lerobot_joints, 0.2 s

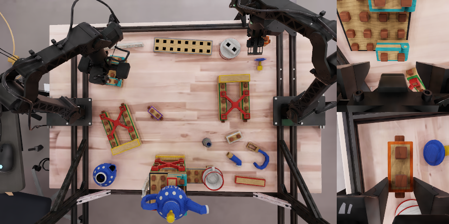R joints -55 116 87 -73 14 131, 293 -303 72, -4 -32 -95, -100 9 1, 31. L joints 49 97 65 -75 11 150, 146 289 87, -35 6 -94, -17 -99 0, 75. Camera -2 8 850, 0 5 -100, 0 -100 -5
{"right_j1.pos": -55.3, "right_j2.pos": 115.9, "right_j3.pos": 86.6, "right_j4.pos": -73.0, "right_j5.pos": 13.7, "right_j6.pos": 131.5, "right_grip.pos": 39, "left_j1.pos": 48.7, "left_j2.pos": 97.3, "left_j3.pos": 64.6, "left_j4.pos": -75.0, "left_j5.pos": 10.7, "left_j6.pos": 150.3, "left_grip.pos": 94}

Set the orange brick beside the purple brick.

{"right_j1.pos": -47.2, "right_j2.pos": 115.5, "right_j3.pos": 94.2, "right_j4.pos": -76.7, "right_j5.pos": 13.8, "right_j6.pos": 117.9, "right_grip.pos": 21, "left_j1.pos": 48.7, "left_j2.pos": 97.3, "left_j3.pos": 64.6, "left_j4.pos": -75.0, "left_j5.pos": 10.7, "left_j6.pos": 150.3, "left_grip.pos": 96}
